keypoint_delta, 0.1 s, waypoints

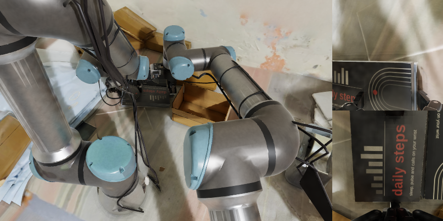R 23 685 736, -1 100 9, -8 -9 99, 1. L -154 662 715, 27 96 10, -96 27 -5, 87. Camera 702, 0 73 68, 100 0 0

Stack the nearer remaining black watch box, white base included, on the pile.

R494498500500500504500500496 L502501500513500501503496499
